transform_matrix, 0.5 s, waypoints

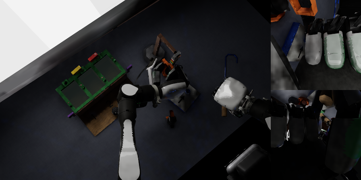R 240 -206 89, -4 25 -97, -100 -7 3, 20, tips 30 95 69, 32 49 73, 19 75 5, 35 73 -7, 50 72 -24. L 466 -144 59, 38 -44 -82, -75 -66 0, 39, tips 38 -110 66, 38 -46 70, 19 -76 8, 34 -74 -5, 46 -74 -24. Camera 274 178 1218, 17 -14 -97, -62 -78 0
right matrix: 0.057 -0.997 -0.043 0.240 -0.967 -0.066 0.246 -0.206 -0.248 0.028 -0.968 0.089; gripper: 0.020; thumb: 0.030 0.095 0.069; index: 0.032 0.049 0.073; middle: 0.019 0.075 0.005; ring: 0.035 0.073 -0.007; little: 0.050 0.072 -0.024
left matrix: 0.539 -0.752 0.379 0.466 -0.612 -0.659 -0.438 -0.144 0.579 0.004 -0.815 0.059; gripper: 0.039; thumb: 0.038 -0.110 0.066; index: 0.038 -0.046 0.070; middle: 0.019 -0.076 0.008; ring: 0.034 -0.074 -0.005; little: 0.046 -0.074 -0.024

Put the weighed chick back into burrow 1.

right gripper: 0.000; thumb: 0.030 0.096 0.068
left matrix: 0.541 -0.752 0.377 0.464 -0.615 -0.659 -0.433 -0.143 0.574 0.002 -0.819 0.031; gripper: 0.045
